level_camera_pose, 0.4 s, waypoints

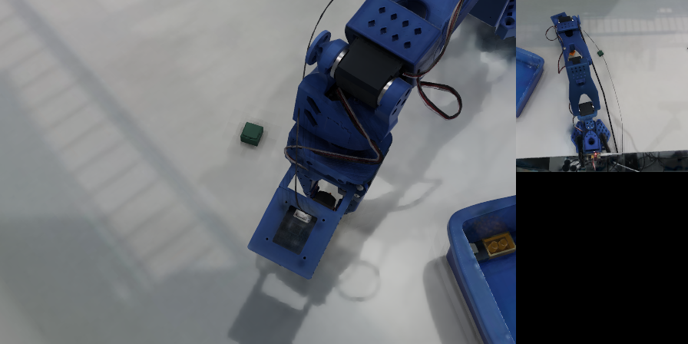R 53 503 225, -7 100 -6, -87 -3 50, 18. Camera 540, -1 90 44, 100 1 0
R513626306493600494413497550018

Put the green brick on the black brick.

R511620308493600494413497550024
